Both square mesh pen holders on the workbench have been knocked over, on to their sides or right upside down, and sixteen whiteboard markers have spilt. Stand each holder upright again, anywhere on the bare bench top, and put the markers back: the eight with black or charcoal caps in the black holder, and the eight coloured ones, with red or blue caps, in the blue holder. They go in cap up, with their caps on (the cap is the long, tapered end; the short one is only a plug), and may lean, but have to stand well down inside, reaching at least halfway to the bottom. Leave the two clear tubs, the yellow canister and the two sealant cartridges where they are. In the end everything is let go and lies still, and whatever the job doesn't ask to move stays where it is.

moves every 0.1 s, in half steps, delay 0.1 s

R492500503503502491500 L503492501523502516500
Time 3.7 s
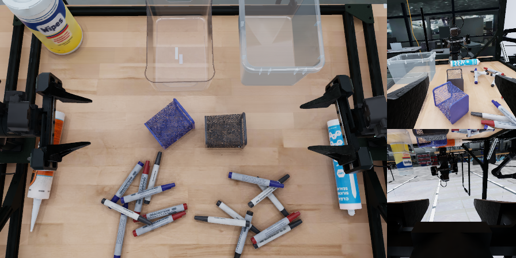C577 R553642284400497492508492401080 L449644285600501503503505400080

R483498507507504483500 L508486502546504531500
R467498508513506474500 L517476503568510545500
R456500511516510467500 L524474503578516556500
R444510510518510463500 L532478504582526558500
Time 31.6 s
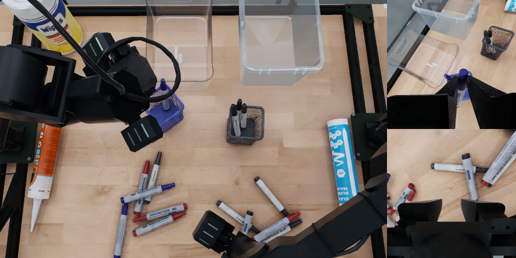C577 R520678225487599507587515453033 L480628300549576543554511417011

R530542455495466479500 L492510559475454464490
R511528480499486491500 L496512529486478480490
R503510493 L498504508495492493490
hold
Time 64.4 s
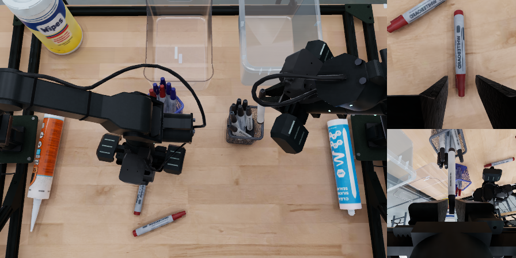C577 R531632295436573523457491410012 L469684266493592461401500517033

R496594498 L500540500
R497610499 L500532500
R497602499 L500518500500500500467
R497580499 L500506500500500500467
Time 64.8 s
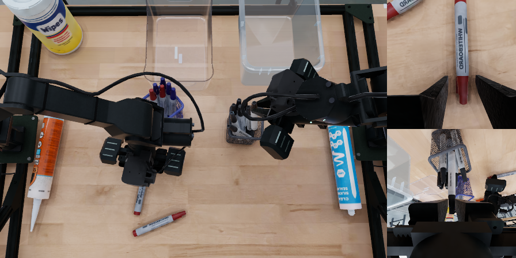C577 R530650295437574523458492410012 L469691265494592462401500516027

R498560501 L500500500500500500480
R498548501 L499500498500500500486
R498526501499502498514 L500490500500500500486
R500508500500502500510 L500480500500500500486
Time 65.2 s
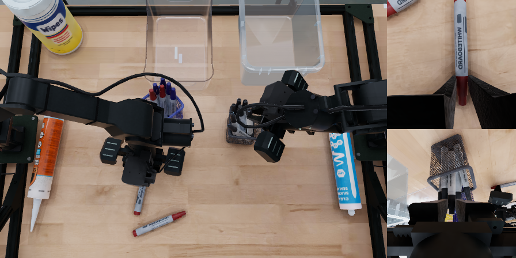C577 R530661295437574523458492410013 L469691265494592462401500516014

R503488501500500500507 L492458506503500498490
R506478501 L480442509508502497490
R498456494501494497500 L467426530525504495490
R493442486501490494500 L457418547540506491490
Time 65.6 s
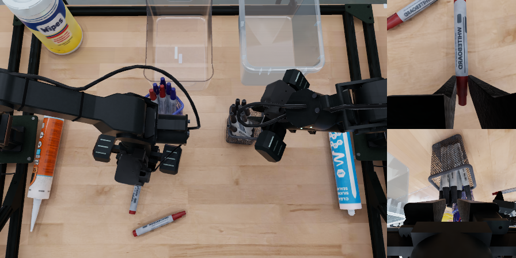C577 R531659295437574523458492410021 L467682267495594466402501517014

R450460452504474488505 L463414562552506488490
R413492424506462481505 L472412565554506487490
R398516405508456480507 L489410568555506484490
R402526405506456481505 L497408570556504483490
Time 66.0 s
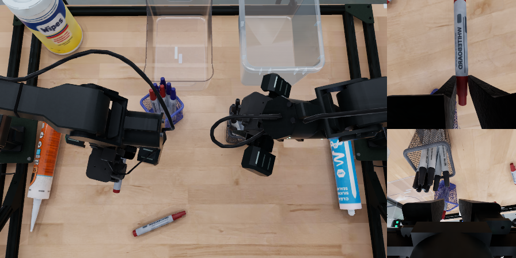C577 R519653284441580512476497403026 L461664279502600500403502524014

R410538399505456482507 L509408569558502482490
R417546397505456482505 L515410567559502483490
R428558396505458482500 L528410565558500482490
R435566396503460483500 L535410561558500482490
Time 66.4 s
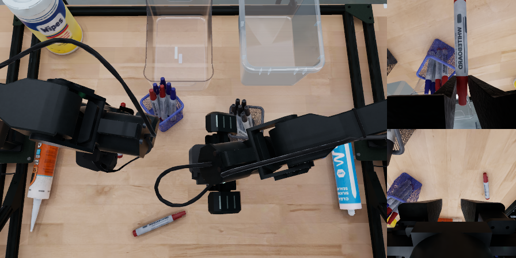C577 R503660266449586499503501400032 L463649291513593534404503528014

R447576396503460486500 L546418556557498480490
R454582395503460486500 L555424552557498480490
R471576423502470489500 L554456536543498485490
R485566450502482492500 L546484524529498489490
